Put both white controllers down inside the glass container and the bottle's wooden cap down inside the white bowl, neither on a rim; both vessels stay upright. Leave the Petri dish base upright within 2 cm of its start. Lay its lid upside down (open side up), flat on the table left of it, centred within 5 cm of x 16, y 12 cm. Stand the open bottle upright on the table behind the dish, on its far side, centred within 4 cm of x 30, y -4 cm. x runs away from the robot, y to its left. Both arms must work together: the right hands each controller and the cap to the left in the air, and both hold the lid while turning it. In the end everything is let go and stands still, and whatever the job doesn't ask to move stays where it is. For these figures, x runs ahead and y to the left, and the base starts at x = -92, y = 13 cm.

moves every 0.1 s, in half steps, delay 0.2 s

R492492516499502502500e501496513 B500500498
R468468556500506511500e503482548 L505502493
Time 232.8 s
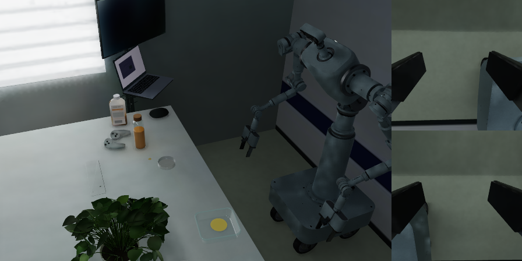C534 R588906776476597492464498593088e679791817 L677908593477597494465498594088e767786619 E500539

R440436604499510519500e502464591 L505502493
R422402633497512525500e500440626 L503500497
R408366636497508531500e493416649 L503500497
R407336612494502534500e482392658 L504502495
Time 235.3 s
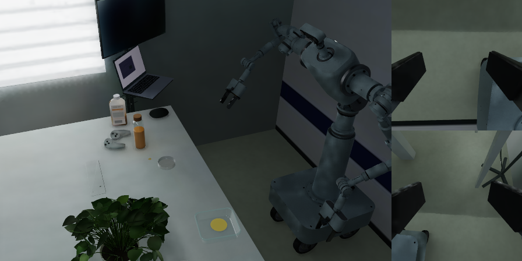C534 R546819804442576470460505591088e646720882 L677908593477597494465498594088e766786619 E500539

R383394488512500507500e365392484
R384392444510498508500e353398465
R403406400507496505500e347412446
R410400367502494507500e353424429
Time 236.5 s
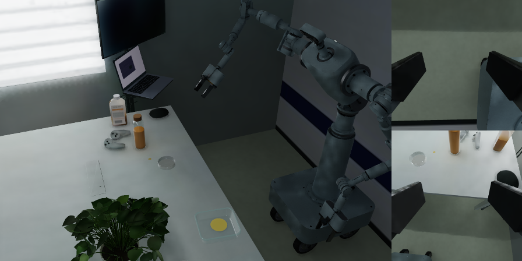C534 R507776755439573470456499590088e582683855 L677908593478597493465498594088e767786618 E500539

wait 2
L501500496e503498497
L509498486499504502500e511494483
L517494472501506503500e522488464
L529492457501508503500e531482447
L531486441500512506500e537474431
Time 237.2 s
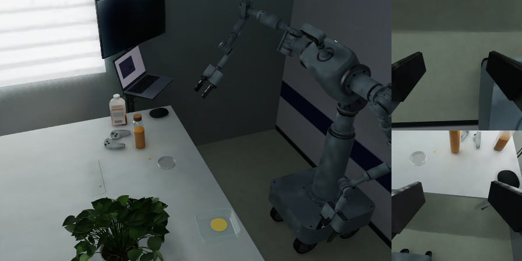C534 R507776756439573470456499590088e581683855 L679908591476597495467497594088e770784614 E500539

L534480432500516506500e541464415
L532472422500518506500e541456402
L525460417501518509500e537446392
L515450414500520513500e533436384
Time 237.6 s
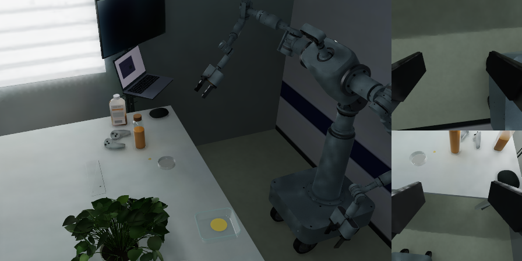C534 R507776756439573470456499590088e581683855 L685904577471596498478495597088e777777597 E500539

L505440414500520513500e523428376
L492432418500522513500e509420373
L479424426499524515500e497414373
L466420436499524515500e483412376
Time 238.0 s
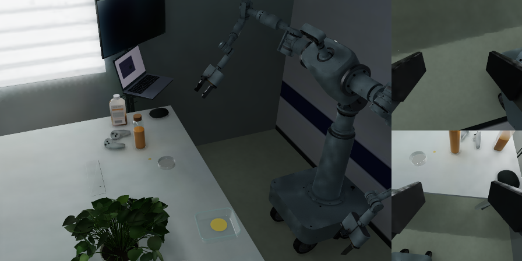C534 R507776756439573470456499590088e581683855 L686891559461592504494493600088e782762572 E500539

L456418447501524513500e467410378
L445418460501522513500e453412386
L437422474501520513500e441414395
L433428490501520513500e433420406
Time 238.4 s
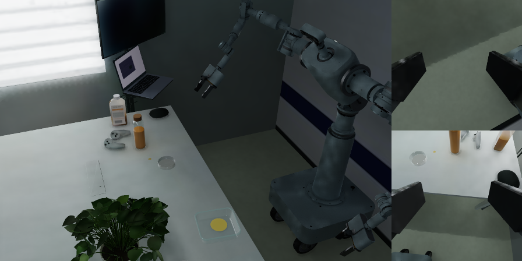C534 R507776756439573470456499590088e581683855 L676873547451586512511493599088e776744546 E500539

L432434500502520511500e426428419
L436442510501518509500e422436430
L439448515501514509500e424444441
L448460523502514507500e428452454
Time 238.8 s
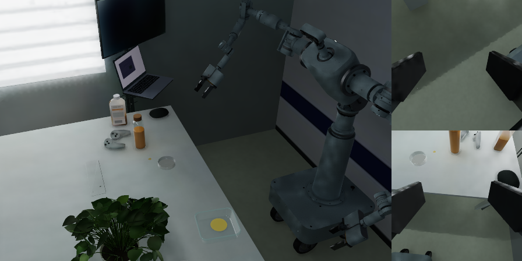C534 R507776756439573470456499590088e582683855 L661858546445581519524493597088e762729528 E500539

L455468522502512505500e434464465
L466476521503510503500e442470472
L477484517501506503500e456480481
L486492510e478490492
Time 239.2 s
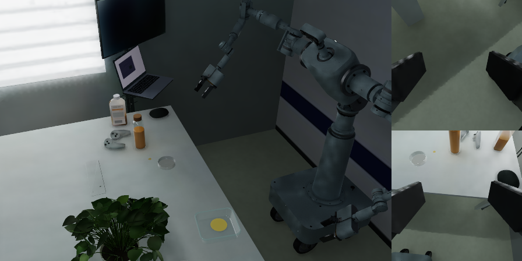C534 R507776756439573471456499590088e582683855 L651850550443578526533493594088e749720520 E500539

L492496504e491498496
hold
hold
hold
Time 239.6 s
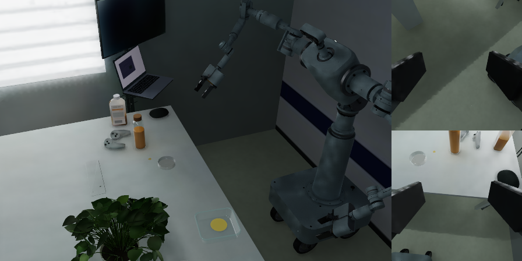C534 R507776756439573471456499590088e582683855 L649849551442577526534493594088e745718518 E500539

hold
L501500498e498498499
L500500494498502499500e498498499
L499500487495506496500e498496499
L496498477493506495500e496492499
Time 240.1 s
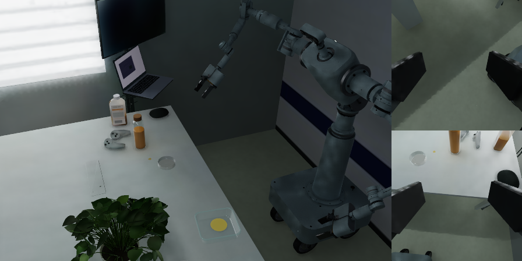C534 R507776756439573471456499590088e582683855 L649849551443578526535494594088e745717518 E500539

L494494470491508496500e494490498
L497494469489510496500e493488497
L494492466488512493500e491488496
L492490465488514493500e488488498
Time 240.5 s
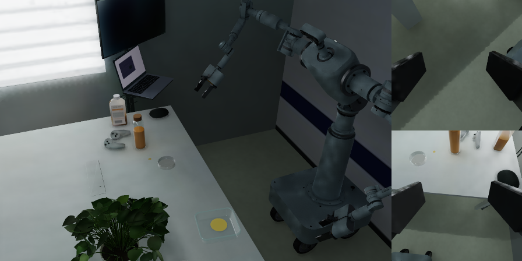C534 R507776756439573471456499590088e582683855 L648848545447581524541499591088e744716517 E500539

L484484464487514495500e488488498
L485484467486514492500e486490497
L482480468486516491500e486490497
L478474473488516491500e484492496
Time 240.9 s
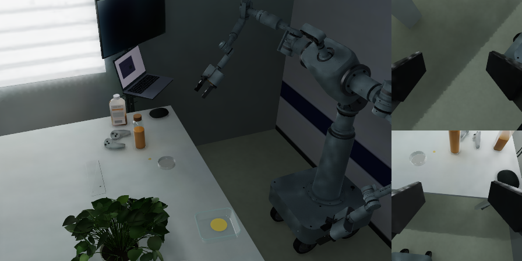C534 R507776756439573471456499590088e582683855 L645845537454587521550506586088e741713517 E500539

L471468476489516496500e485494499
L468466482491518495500e485498499
L467462490492518493500e483502500
L472464500494518493500e487508500
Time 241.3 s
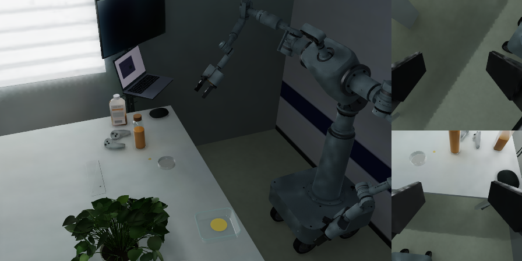C534 R507776756439573471456499590088e582683855 L640838531462591519562510578088e738712516 E500539

L474464507496518494500e489512500
L474462514498518495500e489514500
L476460519501516498500e489516500
L477458521503516499500e493518502
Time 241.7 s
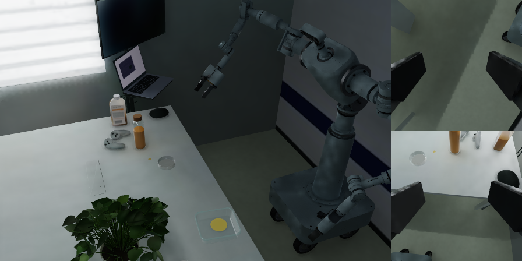C534 R507776756439573471456499590088e582683855 L634828532470593520574509567088e735714516 E500539

L481456523503516497500e491522501
L484456526505514498500e493522502
L489458528507512498500e497524503
L495458526507512498500e499526504
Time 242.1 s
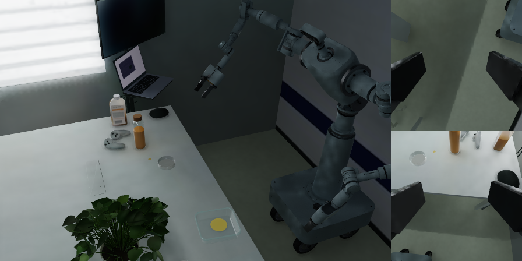C534 R507776756439573471456499590088e582683855 L631820535474594524581507559088e734717516 E500539

L497460525509512499500e500528504
L500462523511510500500e502528505
L502466522511510500500e504526506
L506468519508508501500e504524506
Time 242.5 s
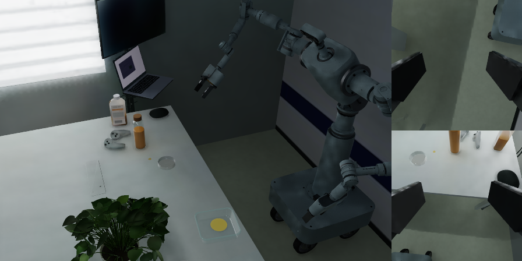C534 R507776756439573471456499590088e582683855 L631810540478592532586503552088e734722517 E500539

L506472517508506501500e507522505
L510476514508506501500e507518505
L507478511508504501500e505516504
L507484509506504500500e503514503
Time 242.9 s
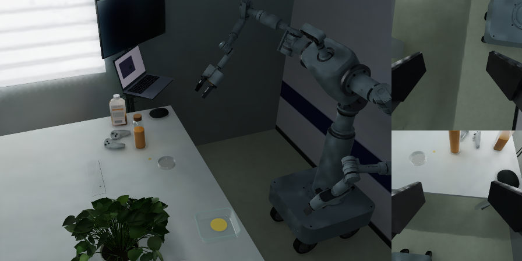C534 R507776756439573471456499590088e582683855 L633804543480590538588500547088e735727518 E500539

L504488506e503510503
L502494505504502501500e501506503
L500498504e500504500
hold
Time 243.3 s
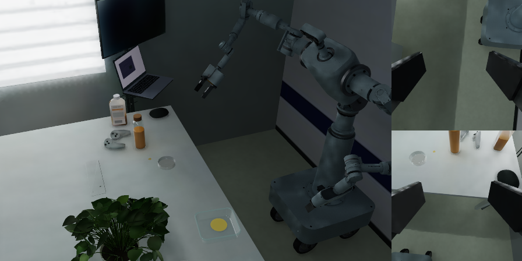C534 R507776756439573471456499590088e582683855 L634801544480589541589499545088e736729519 E500539

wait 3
B505499500
B510499500
B514498500
B517497499
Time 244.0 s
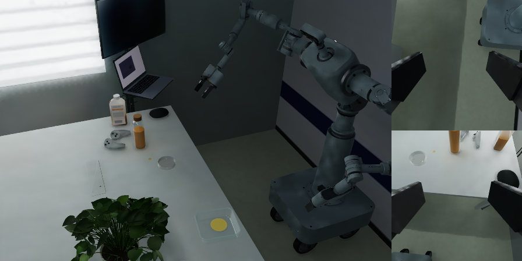C534 R506776756439573471456499590088e581683855 L634801544480589542589499545088e735729519 E500539

B518496500
B519496500
B519496500
B519497500
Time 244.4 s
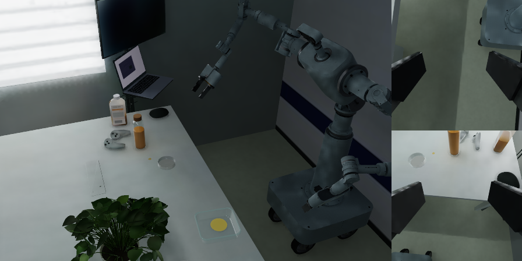C534 R502776755439573471456499590088e577683854 L629801543480589542589499545088e731729518 E500539

B519497499
B519497500
B519496500
B518496500
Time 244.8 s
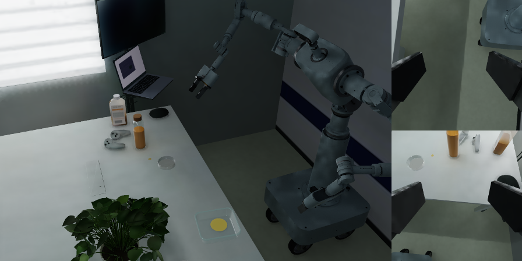C534 R497776754439573471456499590088e572683853 L624801542480589542590499545088e726729516 E500539

B518496499
B518496499
B519496500
B519496500
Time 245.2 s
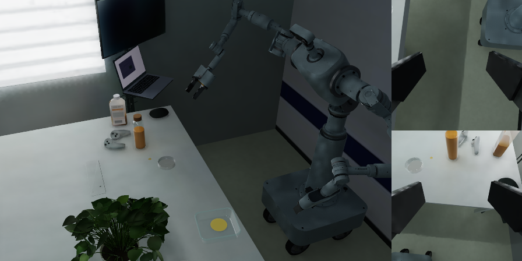C534 R491776753439573471456499590088e566683852 L618801541480589542590499545088e721729515 E500539

B519496500
B519497500
B518497500
B518497500
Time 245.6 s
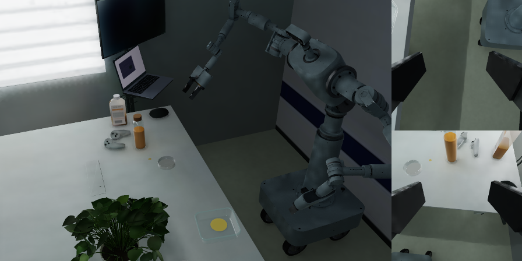C534 R487776752439573471456499590088e562683851 L614801540480589542590499545088e716729515 E500539

B518496500
B519496499
B519496499
B519496500
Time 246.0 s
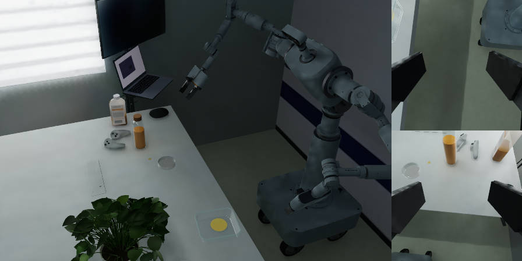C534 R482776751439573471456499590088e557683850 L609801539480589542590499544088e712729513 E500539

B519497500
B519497500
B519497500
B519496500
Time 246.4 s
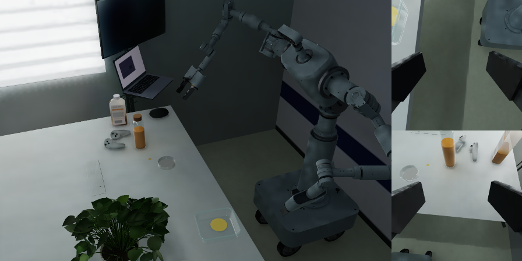C534 R477776750438573471456499590088e552683849 L604801538481589542590499544088e706729513 E500539

B518496500
B518496500
B518496499
B519496499
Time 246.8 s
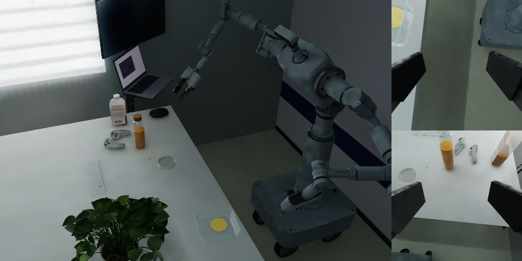C534 R472776749438573471456499590088e547683848 L599801537481589542590499544088e701729511 E500539

B519496500
B519497500
B519497500
B518497500
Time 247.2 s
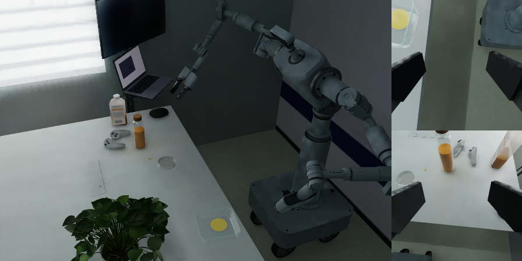C534 R468776748438573471456499590088e543683847 L594801536481589542590499544088e696729511 E500539

B518496500
B518496499
B519496499
B519496500
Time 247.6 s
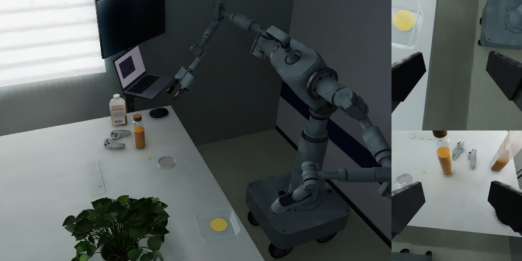C534 R463776747438573471456499590088e538683846 L589801535481589542590499544088e692729509 E500539

B519496500
B519496500
B519497500
B519497500
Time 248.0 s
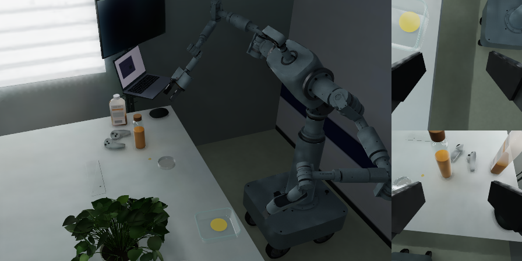C534 R458776746438573471456499590088e533683845 L584801534481589542590499544088e687729508 E500539

B518497500
B518496500
B518496499
B519496499
